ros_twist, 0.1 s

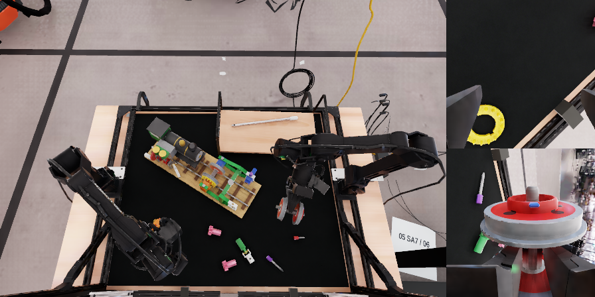R -120 -198 204, -85 25 -46, -45 10 89, 16. L -241 174 111, -4 -32 -95, -64 -72 27, 79. Camera -297 6 1043, 41 1 -91, 1 -100 -1

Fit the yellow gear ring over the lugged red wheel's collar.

right_twist: {linear: {x: 0.000, y: 0.000, z: 0.000}, angular: {x: 0.00, y: 0.00, z: 0.00}}
right_gripper: {position: 0.000}
left_twist: {linear: {x: -0.015, y: 0.050, z: -0.020}, angular: {x: 0.20, y: -0.01, z: 0.05}}
left_gripper: {position: 0.080}
